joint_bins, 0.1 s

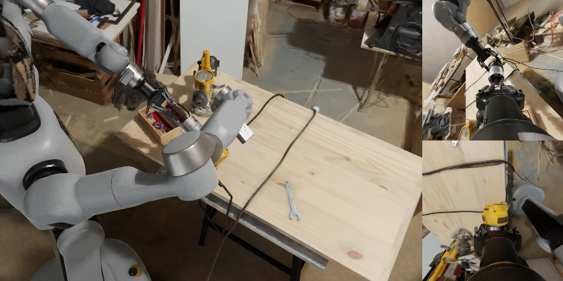R joints 52 62 -102 86 -120 10 59, 486 -58 135, -12 38 -92, -95 -30 0, 69. L joints 107 32 -58 -128 -52 11 8, 450 56 191, 47 -63 -62, -80 -1 -60, 17. Camera 71 -817 1185, 32 56 -76, 87 -50 0

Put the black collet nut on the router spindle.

128 128 128 128 128 128 128 69 128 128 128 128 126 130 128 67
